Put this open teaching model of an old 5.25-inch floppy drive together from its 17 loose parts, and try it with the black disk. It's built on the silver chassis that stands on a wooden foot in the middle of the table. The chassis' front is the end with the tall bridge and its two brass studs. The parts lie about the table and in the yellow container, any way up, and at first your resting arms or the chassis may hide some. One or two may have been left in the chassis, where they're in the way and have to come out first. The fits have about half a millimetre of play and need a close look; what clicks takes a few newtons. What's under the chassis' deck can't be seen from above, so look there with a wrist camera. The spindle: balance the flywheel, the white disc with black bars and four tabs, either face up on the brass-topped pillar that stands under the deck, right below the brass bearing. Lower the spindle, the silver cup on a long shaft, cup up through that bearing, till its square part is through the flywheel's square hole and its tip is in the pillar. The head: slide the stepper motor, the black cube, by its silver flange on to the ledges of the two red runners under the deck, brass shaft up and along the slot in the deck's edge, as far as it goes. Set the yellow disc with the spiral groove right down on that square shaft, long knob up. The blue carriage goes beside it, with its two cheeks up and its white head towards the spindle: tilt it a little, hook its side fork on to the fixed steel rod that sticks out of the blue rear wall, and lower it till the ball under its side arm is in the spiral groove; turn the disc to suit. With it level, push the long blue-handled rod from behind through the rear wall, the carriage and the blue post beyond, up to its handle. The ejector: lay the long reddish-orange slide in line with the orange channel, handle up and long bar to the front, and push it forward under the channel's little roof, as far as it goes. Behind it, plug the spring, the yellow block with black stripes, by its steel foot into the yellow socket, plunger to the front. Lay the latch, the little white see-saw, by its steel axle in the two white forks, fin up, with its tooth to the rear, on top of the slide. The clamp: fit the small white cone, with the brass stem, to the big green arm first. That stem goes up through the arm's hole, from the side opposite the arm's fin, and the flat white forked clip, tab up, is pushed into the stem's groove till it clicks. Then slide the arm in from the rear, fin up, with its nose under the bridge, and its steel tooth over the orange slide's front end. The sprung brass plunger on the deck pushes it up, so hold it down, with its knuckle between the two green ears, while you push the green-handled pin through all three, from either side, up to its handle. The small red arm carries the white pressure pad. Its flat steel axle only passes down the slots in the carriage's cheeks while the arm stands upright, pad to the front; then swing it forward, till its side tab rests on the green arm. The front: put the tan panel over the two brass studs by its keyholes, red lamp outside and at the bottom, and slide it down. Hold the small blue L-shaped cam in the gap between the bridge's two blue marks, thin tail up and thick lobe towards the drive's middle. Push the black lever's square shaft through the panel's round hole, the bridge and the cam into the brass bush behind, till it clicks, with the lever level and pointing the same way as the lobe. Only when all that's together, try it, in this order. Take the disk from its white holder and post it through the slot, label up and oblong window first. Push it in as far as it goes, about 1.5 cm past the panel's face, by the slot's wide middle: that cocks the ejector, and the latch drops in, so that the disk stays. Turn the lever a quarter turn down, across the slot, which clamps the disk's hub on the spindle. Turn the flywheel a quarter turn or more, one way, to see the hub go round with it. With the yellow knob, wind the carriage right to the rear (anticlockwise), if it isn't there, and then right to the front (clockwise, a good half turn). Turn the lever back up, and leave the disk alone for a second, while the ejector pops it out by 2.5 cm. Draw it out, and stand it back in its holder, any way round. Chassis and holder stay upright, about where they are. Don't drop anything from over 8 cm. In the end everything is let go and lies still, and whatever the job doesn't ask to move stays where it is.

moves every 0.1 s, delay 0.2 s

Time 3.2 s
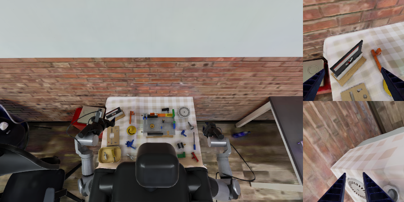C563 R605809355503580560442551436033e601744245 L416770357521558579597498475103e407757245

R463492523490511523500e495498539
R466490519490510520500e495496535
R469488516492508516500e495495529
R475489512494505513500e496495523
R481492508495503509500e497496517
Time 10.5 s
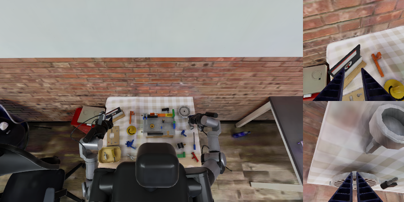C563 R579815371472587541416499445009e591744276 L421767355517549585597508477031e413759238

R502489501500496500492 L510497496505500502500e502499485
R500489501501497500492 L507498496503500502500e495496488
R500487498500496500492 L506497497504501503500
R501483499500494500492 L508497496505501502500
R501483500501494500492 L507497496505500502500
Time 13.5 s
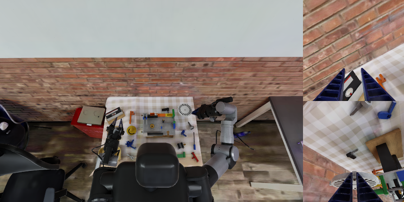C563 R575774362454587520453496412009e601724284 L440756347516506599588544483031e421754212

R495484498501495501492e507485501 L504499497504501503500
R498489497500496500492 L504500497503501502500
R495489497500496500492 L504500498503502502500
R494487496500496500492 L505499498504502503500
R494486496500496500492 L505500497503502503500
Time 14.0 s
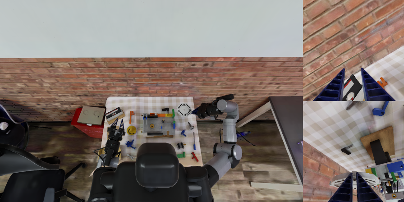C563 R573767361452586517460496408009e603720285 L442755346519499598586549484031e421754211

R494486496500496500492e505487500 L504499497503502502500
R493486496501495500492e506485500 L504499497504502502500
R495488497501495499492 L504500497504502502500
R493488497500495500492 L504500497503502503500
R494487497500496500492 L504500497503501503500
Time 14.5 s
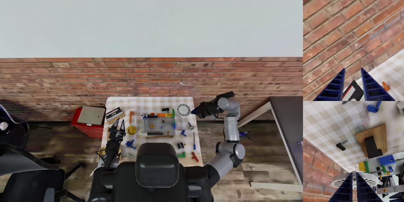C563 R570761358451586513467496406009e605715286 L445753345522493597583553485031e420753210

R494488496500497500492e504488500 L504499497503502502500
R492488495500496500492e505486499 L504499498503502502500
R493489495500495499492 L504499498503502502500
R492489495501495500492 L505499497503502502500
R492488495501495500492 L505498497504503503500
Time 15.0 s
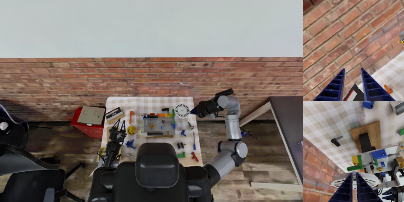C563 R566755356450586509474495404009e605710287 L447752344526488596580558486031e419752210

R492488495500495500492 L505499498504503503500
R491487496500496500492e503485501 L504499498503502503500
R492489496500496500492e504484499 L504498498503502502500
R494492495501496499492 L504498498504503502500
R490492494500495500492 L505499498504503503500
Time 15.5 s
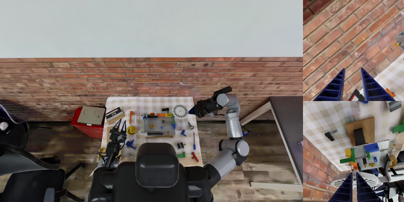C563 R562749353449586505482494402009e605707288 L449751342530483594577562486031e417752211

R490491494500495500492 L505499498503502503500
R488490494500495501492 L505498498503503502500
R488491493500495501492e502488499 L504498498504503502500
R488491494500495500492e502486499 L504498498503503503500
R492492494500496499492 L505499498503503503500
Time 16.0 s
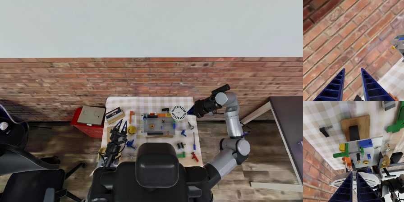C563 R557744349447585500490494401009e605703288 L451750341535478591574566487031e414751212

R490492494500496500492 L504498498504502502500
R490493494501496500492 L504499498503502502500
R488494493501495500492 L504498498503503503500
R488494492500495500492e501490500 L505498498503504503500
R487494492500495501492e500489500 L504498498503503502500
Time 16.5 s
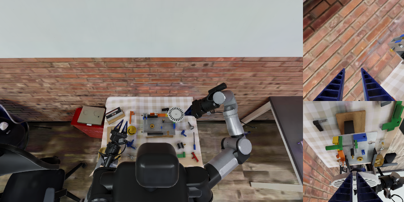C563 R553741346448586497497494400009e605700289 L453749340541475588570570488031e412751213

R490495494500496500492 L504498498504503502500
R488495493500495500492 L505499498504503503500
R487494492500495500492 L504499498503503503500
R488495493500496500492 L504498498502503502500
R488497493500495500492e500492501 L504499498503503502500
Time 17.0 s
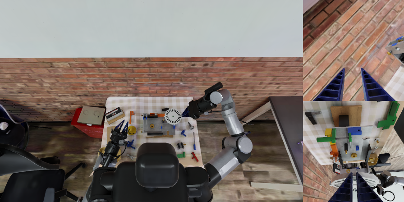C563 R547738342448585492505494400009e605697289 L455748339547471584566574488031e409751215

R487499492500495500492e500491501 L504499497503503503500
R488499493500496500492 L504499498503503503500
R487499492500496500492 L504498498503504502500
R486499492500496500492 L504499498503504503500
R486499492500495501492 L504499497503503503500
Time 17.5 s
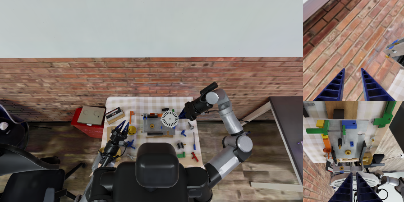C563 R541738339449585488512493401009e604695290 L457747338552469579563577489031e406750217

R486499492501495501492 L505498498503503502500
R488499493501496500492e499494501 L504498498503503502500
R487500493500496500492e498493502 L504499498503503503500
R488502493500496500492 L504499498503503503500
R487502492500496500492 L504499498503504502500
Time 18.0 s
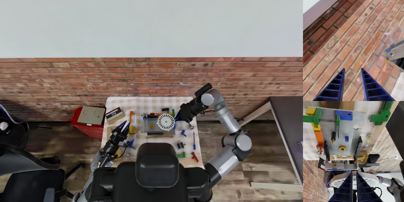C563 R535738335449585485519494402009e603695292 L459746336558468575558581490031e403749220

R487502492500496500492 L504499498502504502500
R486502492500496501492 L504499498502504503500
R486503492500496501492 L504498497503504503500
R487503492500496500492 L504499497503503502500
R488503493500496500492 L504499498502503502500
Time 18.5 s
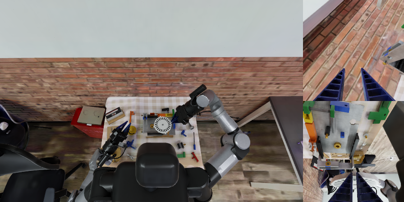C563 R529739331450584481525494403009e602695293 L461745335564467569554584490031e400748223

R488503493500496500492 L504499498502504503500
R488505493500497500492 L504499498503504503500
R487505492500497500492e498499502 L504500498503504502500
R487505492500496501492e497499503 L504499497502504502500
R488505492500496501492 L504499498502504503500
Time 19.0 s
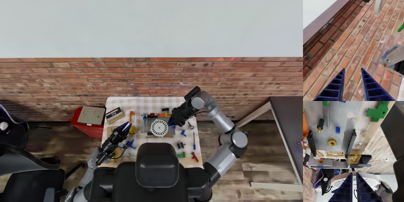C563 R523741327451584478530493405009e600696295 L463744334570466563550586490031e398747226

R488506492500497500492 L504499497503504503500
R487506492500497500492 L504499498503503502500
R488504493500497500492 L504499498502503502500
R493502496 L508498495504508505500
R497500499 L511498492506512508500
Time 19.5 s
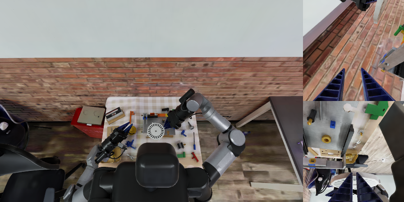C563 R517744323452584475535493407009e599697296 L465744333575467557546589491031e395746230

L508498495505509506500
L508498495504509506500
L511498493505512507500
L509498495504509506500
L509500495503509506500
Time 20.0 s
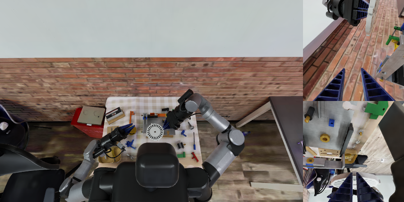C563 R517744323452584475536493407009e598697297 L470742329588473538532594492031e389742239

L510499493504512507500
L508498495504510506500
L508500495503509505500
L509501494502509506500
L508500496502509506500
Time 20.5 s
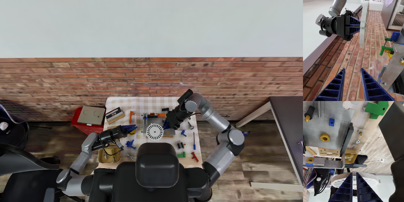C563 R517744323452584475536493407009e598697297 L474742326596481520521597493031e385737249

L506499496502507504500
L505500497501506504500
L506501496501506504500
L505500497501506504500
L505501497500506503500
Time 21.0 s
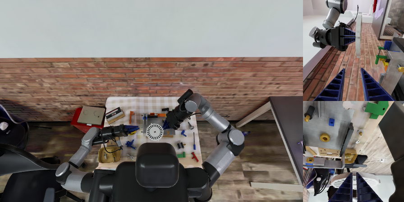C563 R516744323452584475536493407009e598697297 L478742324599489507512599493031e384734257

L504500498501505503500
L504501497501504503500
L502500498501503502500
L502501498500503502500
L503501498500504503500
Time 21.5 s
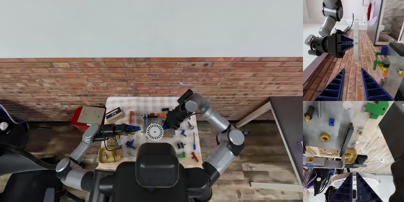C563 R516744323452584475536493407009e598697297 L480742322600493499507600493031e384732262

L504501498500505503500
L504500498500504503500
L504501498501504503500
L504501497501505503500
L504500498500504503500
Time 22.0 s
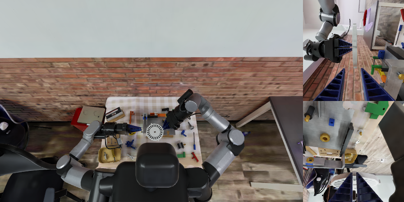C563 R516744323452584475536493407009e598697297 L482742321600498491501600493031e385730266

L504500498500503502500
L502501499
L500501500
hold
hold
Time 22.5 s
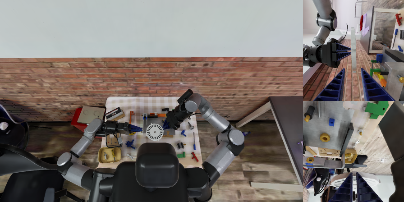C563 R516744323452584475536493407009e598697297 L483742320599501487498600493031e385729269

hold
L506500498
L512501497500501500500
L515500496500502499500
L514500497
L509500498
L507500498
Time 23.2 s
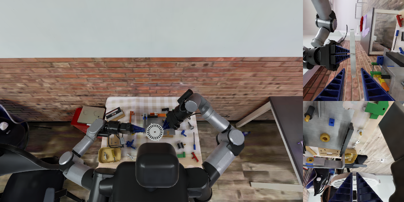C563 R516744323452584475536493407009e598697297 L488743319599501486498600493031e387731270

L507500498
L507499498
L506499499
L505499499
L505499499
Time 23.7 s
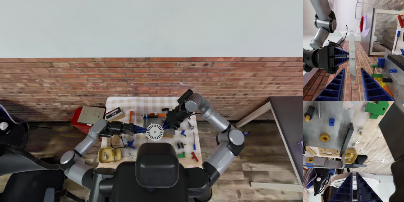C563 R516744323452584475536493407009e598697297 L492743319599501486498600493031e388732271

L506499498
L505500498
L502500499499500499470
L501499500499500499470
L500500500500500500485
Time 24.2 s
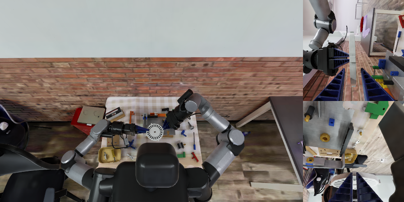C563 R516744323452584475536493407009e598697297 L494743318599500486499600493016e388732271

L500500500500500500491
L500500500500500500491
L500500500500500500491
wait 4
R500500500500500500514
R500500500500500500509
R500500500500500500506
hold
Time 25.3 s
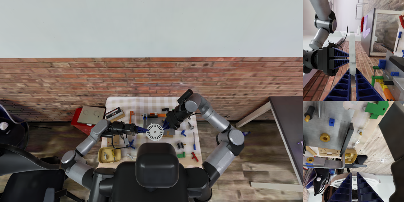C563 R516744323452584475536493407018e598697297 L494743318599500486499600492010e388733271

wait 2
R502497501
R504493502
R507490504
R509488505
R509487505
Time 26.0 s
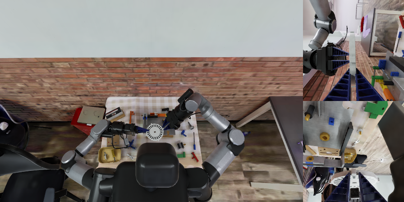C563 R517742323452584475536493407018e598696297 L494743318599500486499600492010e388733271

R506491504
R506491504
R508489504
R509487506
R508489505
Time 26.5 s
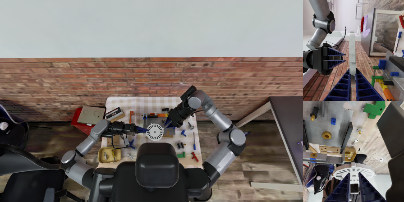C563 R521736325452584475536493407018e598694297 L494743318599500486499600492010e388733271

R505494503
R502498502e501494498
R502499501e501494498
R502500502
hold
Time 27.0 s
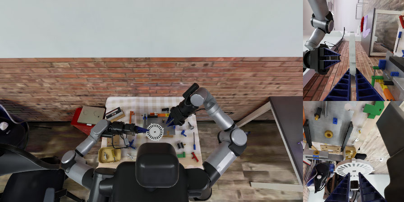C563 R522734326452584475536493407018e598692297 L494743318599500486499600492010e388732270

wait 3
L491497490500499500491
L483495480501497499491
L480500473501497499491
L479503470500497499491
L479504471499497499491
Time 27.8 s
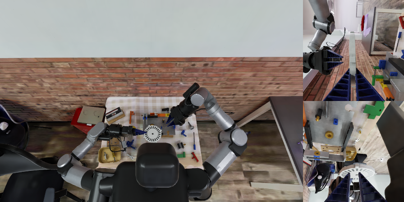C563 R522734326452584475536493407018e598691297 L488742312599499489500600494010e384730262

L481510472500496499491
L483516473500496499491
L483518473499496499491
L490510484
L492515487499498499491
